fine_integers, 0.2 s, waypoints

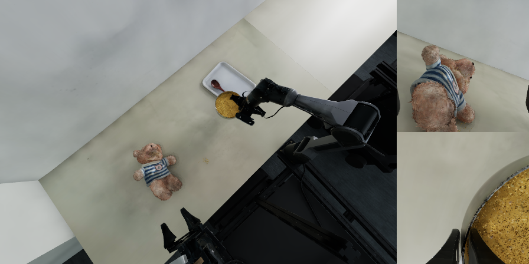R 306 -245 109, 6 3 -100, 95 30 6, 6. L 186 273 217, 98 -11 -13, -5 -91 42, 99. Camera 259 83 826, 16 -15 -98, -69 -73 0
30594,-24536,10935,18438,25032,873,598,18584,27298,21700,20999,3450,17902,9940

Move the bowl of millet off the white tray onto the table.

28583,-21564,12297,16920,25491,1824,0,18587,27296,21700,20995,3454,17899,9940
